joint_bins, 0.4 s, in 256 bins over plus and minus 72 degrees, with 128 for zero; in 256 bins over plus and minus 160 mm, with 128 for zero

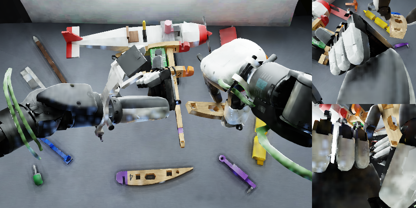R joints -9 -66 54 -48 -40 -12, 439 -71 170, -23 39 -89, -95 -27 13, 31, tips 38 100 69, 40 45 76, 25 72 4, 40 72 -9, 54 69 -26. L joints 28 -68 73 -80 28 -83, 545 65 185, 93 1 -37, -20 -82 -53, 21, tips 31 -92 68, 31 -47 68, 17 -69 6, 31 -69 -8, 46 -70 -20. Camera 169 52 745, 44 0 -90, 0 -100 0

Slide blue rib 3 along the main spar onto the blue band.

139 132 132 153 127 120 43 128 128 128 128 128 128 128 128 128 128 128 128 128 128 128 132 130 122 150 111 159 71 128 128 128 128 128 128 128 128 128 128 128 128 128 128 128
